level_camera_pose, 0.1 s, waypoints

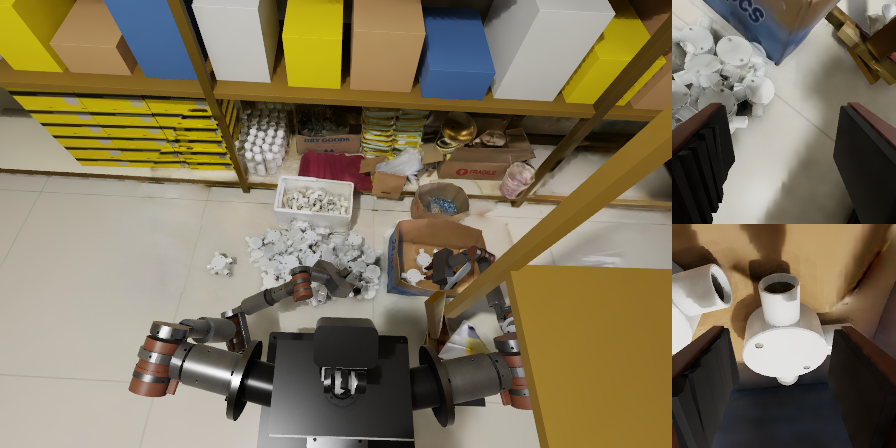R 453 1529 560, -41 91 2, -18 -6 -98, 41. L 67 1282 433, 59 80 15, 53 -24 -81, 43. Camera 1607, 2 88 47, 100 -2 0
R613882390459591502482494402041 L517820358559580515553476419043

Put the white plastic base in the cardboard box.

R614882391459591501482492402042 L517821358558580515553477419042
